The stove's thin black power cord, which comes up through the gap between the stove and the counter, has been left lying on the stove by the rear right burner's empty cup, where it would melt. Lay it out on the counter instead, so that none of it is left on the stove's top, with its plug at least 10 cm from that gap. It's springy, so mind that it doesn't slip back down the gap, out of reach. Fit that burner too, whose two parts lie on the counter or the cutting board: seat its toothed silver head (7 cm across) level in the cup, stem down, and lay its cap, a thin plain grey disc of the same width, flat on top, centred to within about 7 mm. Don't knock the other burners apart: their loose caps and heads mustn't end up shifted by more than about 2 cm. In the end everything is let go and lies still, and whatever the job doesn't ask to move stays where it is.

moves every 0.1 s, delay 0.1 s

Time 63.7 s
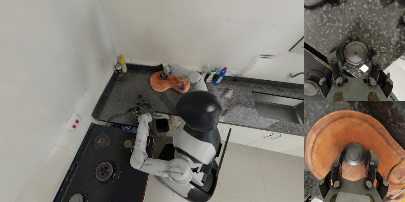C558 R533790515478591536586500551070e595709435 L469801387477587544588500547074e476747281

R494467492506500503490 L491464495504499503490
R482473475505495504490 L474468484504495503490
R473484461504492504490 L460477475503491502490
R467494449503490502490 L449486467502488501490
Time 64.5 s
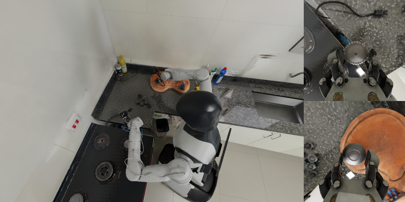C558 R514780488465584541576500565070e605700433 L442786368464583543576500565074e472741264

R464499444502489503490 L452502462500488499490
R467502443502489502490 L453504461500488499490
R467502442502488501490 L454507461499489499490
R470504441501487500490 L455510461499489498490
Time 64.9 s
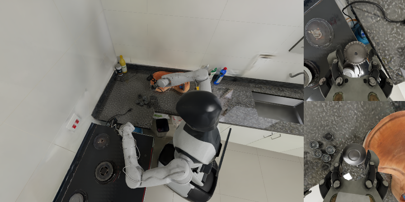C558 R501779466455581537565501576070e602700433 L423787353458583536565500576073e472742256

R470505441500488500490 L457512460499489498490
R473507440500488499490 L458513459498489498490
R474508439500487499490 L458514459498489497490
R476510439499487498490e472503495 L462512464499490497490
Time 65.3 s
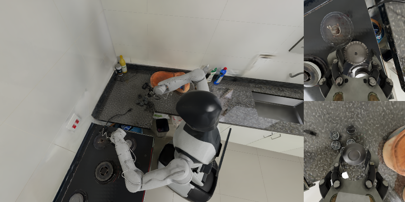C558 R489781443450581530551501586070e593699432 L406793338456585528554500584073e472742252

R478511439498487497490 L466509468500491498490e501504501
R479512438498487496490 L477506479500494499490e501505502
R480512437499487496490 L487505487500496499490
R480512437499487496490 L496502496
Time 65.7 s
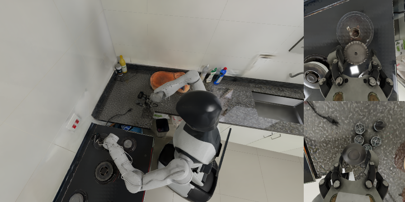C558 R480785419448584519535501594070e581699429 L394796326455587522545500589073e473742251

R480512439499488495490 L498500499
R482516446499490495490
R483520452499492495490
R488526463499496493490
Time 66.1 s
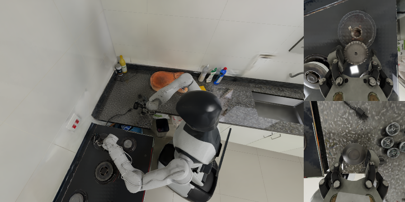C558 R474789398451587510522501598070e568700423 L394797325455587522544500590073e473742252

R490529470499499493490
R494526483499500495490
R498522491
R500515498
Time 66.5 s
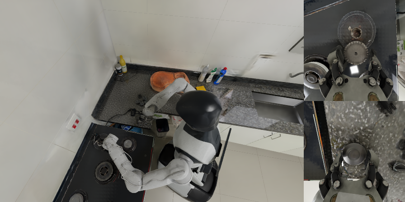C558 R470800386458591507518501598070e557705416 L394797326455587522544500590073e473742252

R500510499
R499504500e496498496
R499502500e497496496
hold
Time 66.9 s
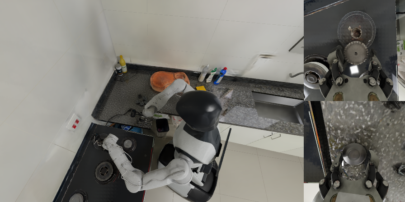C558 R470803385459591507518501598070e555707415 L394797326455587522544500590073e473742252

hold
hold
R500501501501500500518 L498500501
R500501501501500500518 L495501503
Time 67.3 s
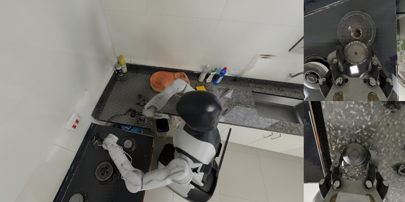C558 R469803385458591507518501598071e555706415 L393797326455587522544500590073e473742252

R501500501500500499515 L488502506
R500499500 L483504509
R500492501500500502500 L478506511
R502485501501500504500 L475507513
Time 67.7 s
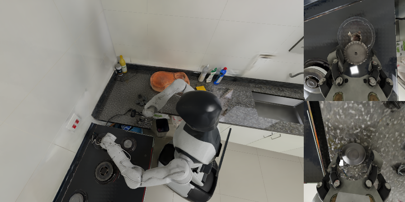C558 R470803386459591507518501598087e556705415 L388798329455587522544500590073e472742258

R507472506502501508500e518481510 L478507511
R510462510502501510500e527477514 L482506508
R519467527502503508500 L490507503
R526475540501506507500 L496507500
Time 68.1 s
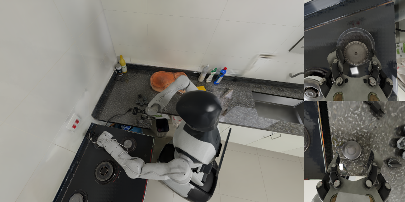C558 R473793389449586510520500598087e563700419 L381801333455587522544500590073e471740270

R531482549501509506500 L499507499
R533484551501509505500 L500507499
R534485552501509504500 L501508499
R533485553501509504500 L501508499
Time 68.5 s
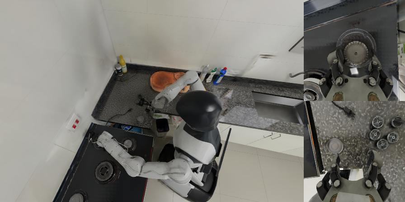C558 R485786408444581518530500595087e582697428 L380803333455587522544500590073e472740272

R529486546501508504500 L501505500
R526488540501507504500 L500503500
R518492526501504503500 L501502499
R512495517500503501500
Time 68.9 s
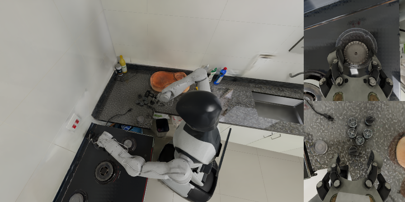C558 R495781426442577525540500592087e598697432 L380804333455587522544500590073e472740273

R506498506e506495499
R502499502e502495498
hold
hold
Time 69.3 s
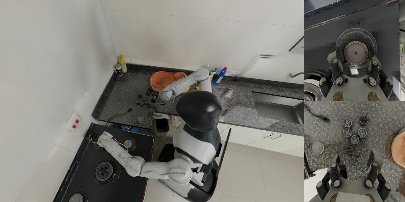C558 R497780429442577526542500591087e602696432 L380804333455586522544500590073e472740273

hold
L500504500
L500506500
L500505500500500499516
L501502500500500499516
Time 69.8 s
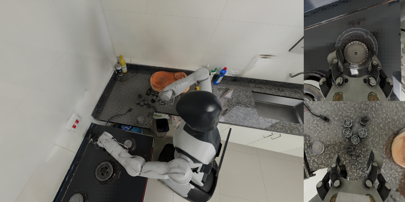C558 R497780429442577526542500591087e602696432 L380805333455587522544500590074e472740273

L500500500500500500512
L499498501
hold
L498499500
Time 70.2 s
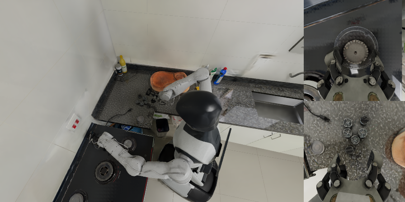C558 R497780429442577526542501591087e602696432 L380806333456587522544499590087e472740273

hold
hold
L500498501
L500498501
hold
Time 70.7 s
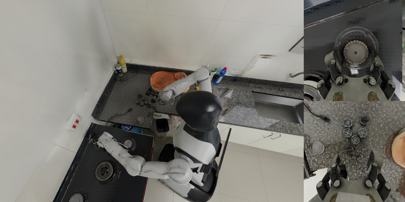C558 R497780429442577526542501591087e602696432 L380806333456587522544500590087e472740273

hold
hold
L502494499
L504488498
L512478499
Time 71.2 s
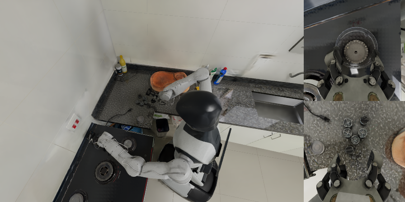C558 R497780429442577526542501591087e602696432 L380804332455587522544500590087e472740271

L518471499500502500500
L532472515501507502500
L543479529502509503500
L552486539502512502500
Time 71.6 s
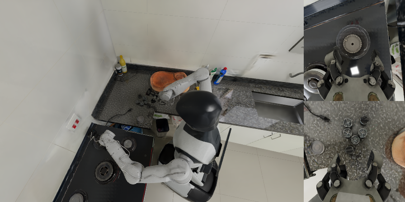C558 R497780429442577526542501591087e602696432 L389793335455586524547500588087e471740262

L554487540501513502500
L554489539501512502500
L555490539501512502500e504509503
L556494536501512501500e504510506
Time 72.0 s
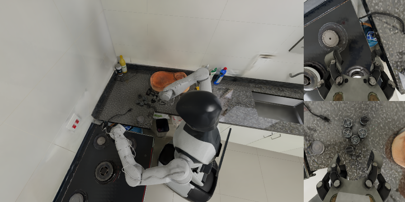C558 R497780429442577526542501591087e602696432 L409787350456584533561500580087e472742260

L558495537501512500500
L556499533500511500500
L557501531500511500500
L557504528499511499505
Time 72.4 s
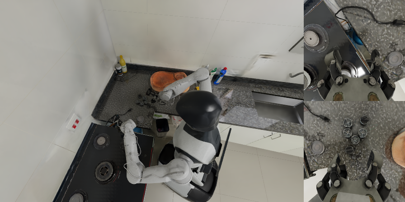C558 R497780429442577526542501591087e602696432 L431785364461583540572500570087e473745263

L558508526498511498505
L558509526498511499505
L558509525498511499500
L557510524497510498500
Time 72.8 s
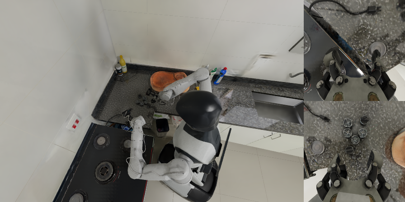C558 R497780429442577526542501591087e602696432 L453788374468584543581501559092e474747269

L554509524497510499500
L536515522496507498500e504496526
L520522519494504496500e504494527
L502525514493501497500
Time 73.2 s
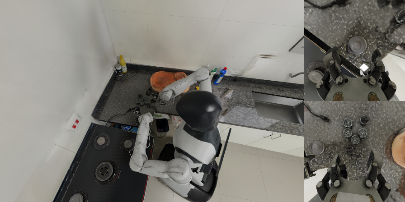C558 R497780429442577526542501591087e602696432 L470793383476588542587500549093e476747279

L497525512494501497500
L497520507496500498500
L499515503
L502509501
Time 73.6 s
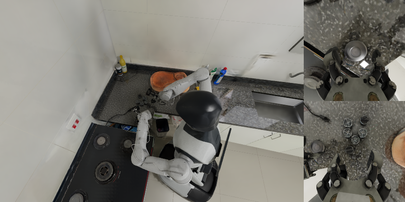C558 R497780429442577526542501591087e602696432 L469801387479591536587501549093e478747286

L502505500
L502502500
L501502500
L501502500
L501501500
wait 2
L501502499500500500491
L500503498500500500491
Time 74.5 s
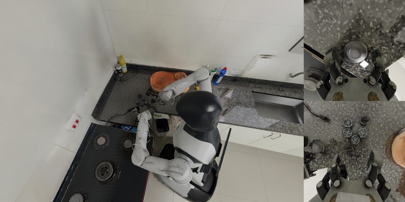C558 R497780429442577526542501591087e602696432 L470803387479591536587501548092e479748286

L499502499500500500466
L498501500500500500470
L499500500500500500481
L499500500500500500486e496493499
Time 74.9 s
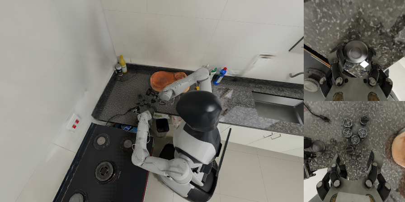C558 R497780429442577526542501591087e602696432 L470804387479591536588501548071e479748286

L498494499501500501486e494490497
L496488497501500502486
L494474496503499502490
L492464495505499502490
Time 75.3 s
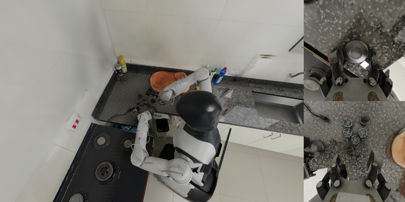C558 R497780429442577526542501591087e602696432 L469801386478590537588502548071e477746284

L475466486506495502490
L461475476505492502490
L450483468504489503490
L448485467505488503490
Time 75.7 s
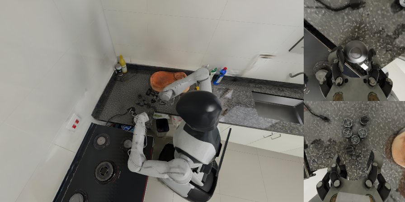C558 R497780429442577526542501591087e602696432 L458791379472587540583501555071e473742275

L448489465504488502490
L449491464503488502490
L451494464502488501490
L451497463501488501490
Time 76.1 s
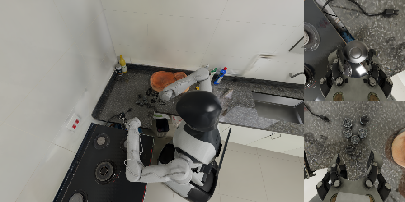C558 R497780429442577526542501591087e602696432 L437787364462584538573502568071e471741263

L453502462500489500490
L455505462500489498490
L457509461499489497490
L457510461499489497490
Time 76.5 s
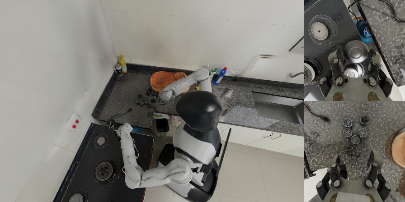C558 R497780429442577526542501591087e602696432 L419789349458585532562501578071e471740256

L458512461498489497490
L458512461498489497490
L463510465499490497490
L466507469499491497490
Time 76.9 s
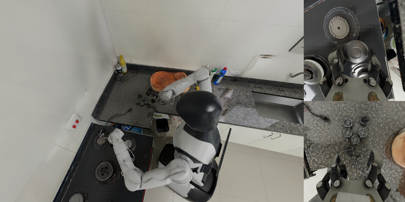C558 R497780429442577526542501591087e602696432 L403795334458588522550502586071e471739253

L476503480500494498490
L485500489501496499490
L494498498
L497497501
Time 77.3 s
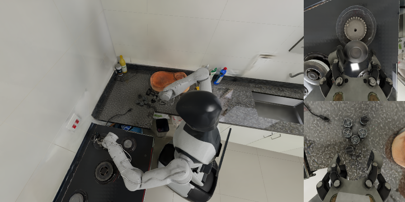C558 R497780429442577526542501591087e602696432 L395797325459590518544502590071e471739254

L499496503
L499496503
L499497502
L499498501
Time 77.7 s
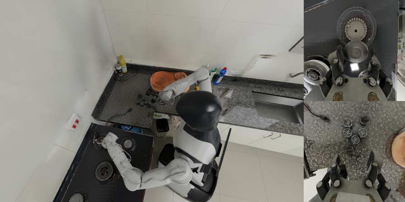C558 R497780429442577526542501591087e602696432 L395797326459589519544501590071e471739254

hold
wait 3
L497501502
L494501503
L486503507
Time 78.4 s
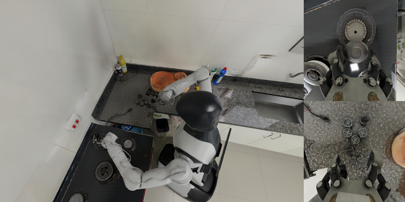C558 R497780429442577526542501591087e602696432 L394797326459589519544501590070e471738255

L479504509
L473506511
L469506512
L477509508
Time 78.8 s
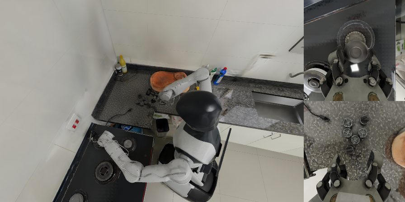C558 R497780429442577526542501591087e602696432 L385798331459589520544501590070e470737266

L486511504
L494511499
L498508499
L500504499499500500519
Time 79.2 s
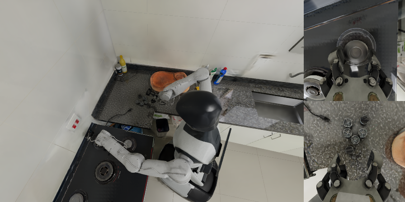C558 R497780429442577526542501591087e602696432 L380802333459589519544500590070e471735278

L500502499499500500519
L500500499499500500515
hold
hold
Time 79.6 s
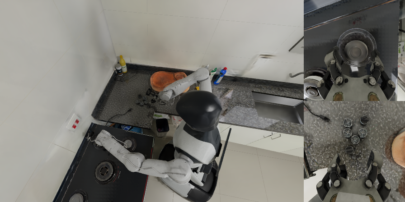C558 R497780429442577526542501591087e602696432 L380802333459589519543501590088e471735278

L501502499
L501502499
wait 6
L503492499
L505485497
L512473494502501502505
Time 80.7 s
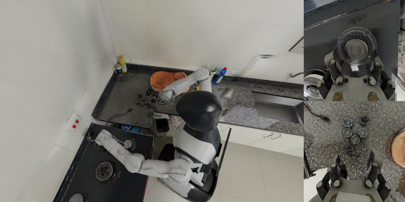C558 R497780429442577526542501591087e602696432 L381801332459589518543502590088e471735275

L519466491503501504505
L526465488504501507518
L530469489505502509515
L525479491503502507513
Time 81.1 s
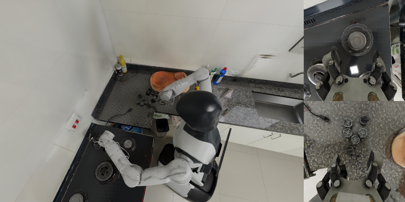C558 R497780429442577526542501591087e602696432 L388788328453586521543501590101e470736257

L517486494502501505505
L508493498
L502497499
hold
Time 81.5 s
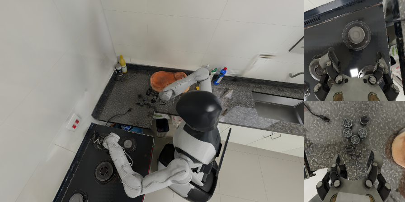C558 R497780429442577526542501591087e602696432 L394784325449582524544501590109e472736246

L499498501
L498498500
L499498500
hold
